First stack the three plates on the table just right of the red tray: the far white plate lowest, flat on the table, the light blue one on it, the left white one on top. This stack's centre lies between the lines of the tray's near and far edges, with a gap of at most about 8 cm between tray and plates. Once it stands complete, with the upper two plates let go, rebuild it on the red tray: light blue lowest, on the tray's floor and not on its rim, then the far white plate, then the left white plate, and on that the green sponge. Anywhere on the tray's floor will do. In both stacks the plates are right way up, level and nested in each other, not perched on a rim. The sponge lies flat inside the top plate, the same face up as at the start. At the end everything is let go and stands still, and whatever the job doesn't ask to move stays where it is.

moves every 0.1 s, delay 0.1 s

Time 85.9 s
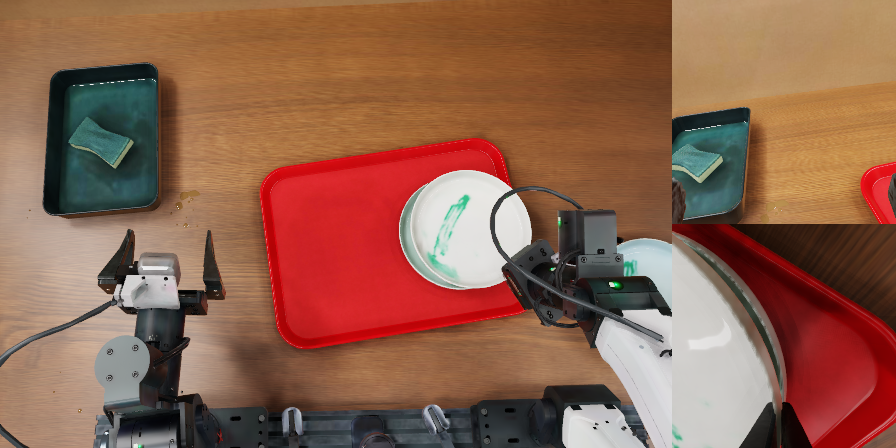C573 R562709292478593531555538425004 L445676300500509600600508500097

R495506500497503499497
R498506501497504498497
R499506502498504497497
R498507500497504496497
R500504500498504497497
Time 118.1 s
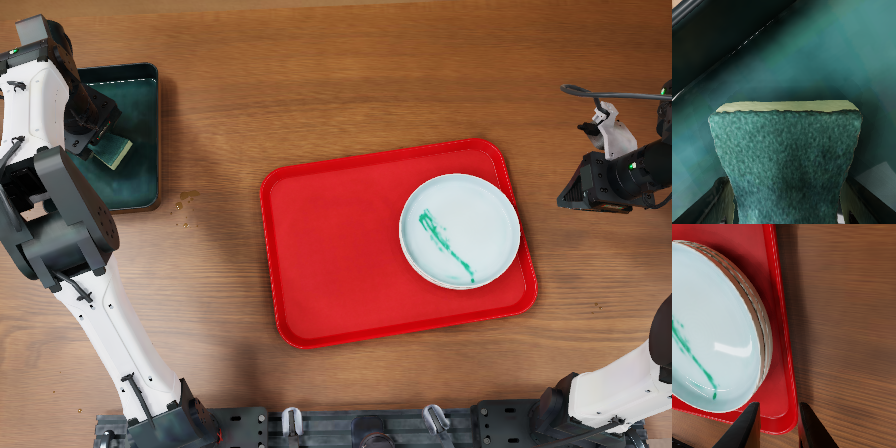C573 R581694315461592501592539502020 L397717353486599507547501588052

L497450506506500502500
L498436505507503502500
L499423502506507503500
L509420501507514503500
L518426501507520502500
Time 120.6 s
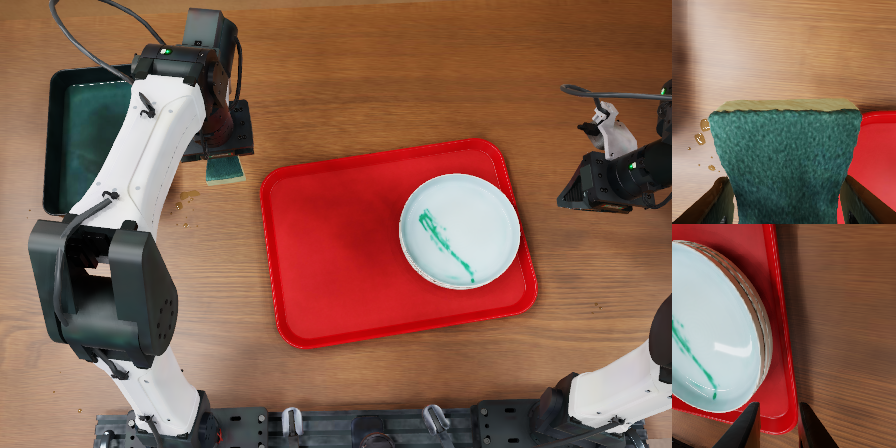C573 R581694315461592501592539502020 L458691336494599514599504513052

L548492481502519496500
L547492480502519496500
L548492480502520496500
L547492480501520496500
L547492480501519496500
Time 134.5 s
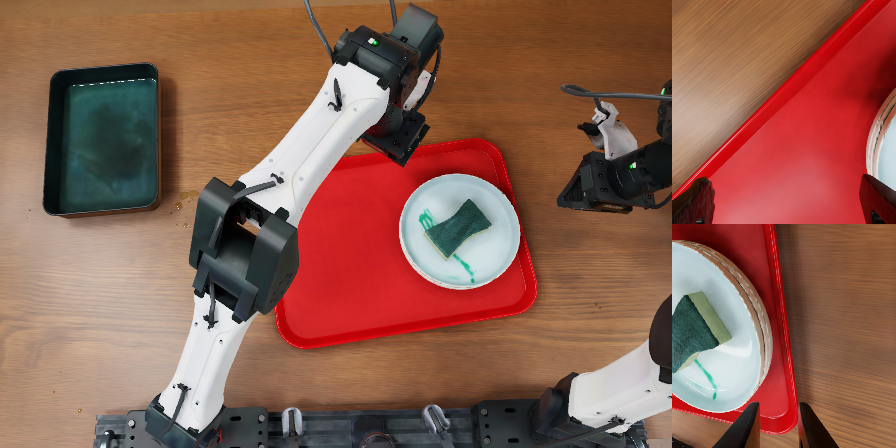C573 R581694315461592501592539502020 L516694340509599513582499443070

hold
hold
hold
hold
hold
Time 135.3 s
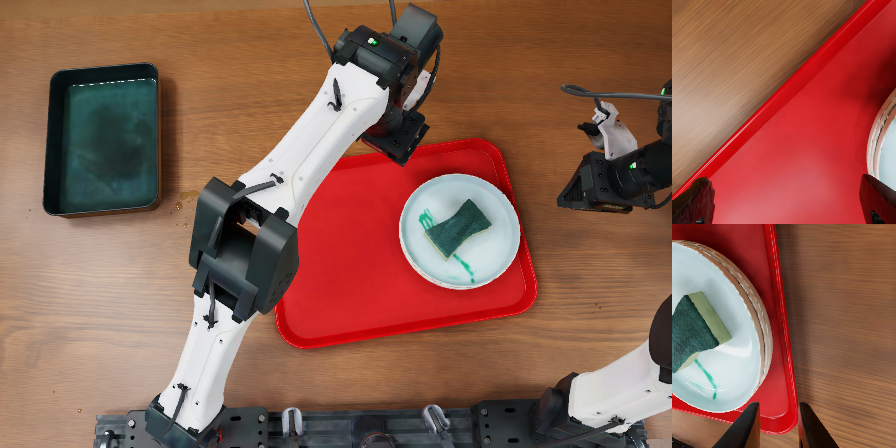C573 R581694315461592501592539502020 L516694340509599513582499443070

done
